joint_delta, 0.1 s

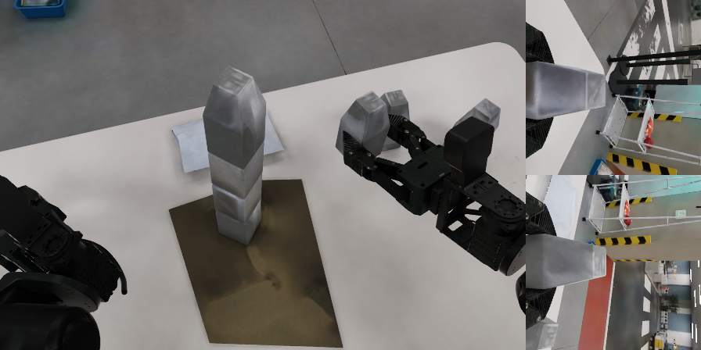R joints -10 -36 20 -99 -37 16 -4, 610 -214 137, 92 30 -27, 31 -95 0, 49. L joints -34 24 -39 -75 59 6 68, 642 340 89, 68 59 -44, 65 -76 -1, 48. Camera 232 42 745, 48 -14 -87, -27 -96 0

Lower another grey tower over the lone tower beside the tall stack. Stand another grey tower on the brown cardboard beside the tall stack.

R500467478435468543498489 L523533495433512521497489
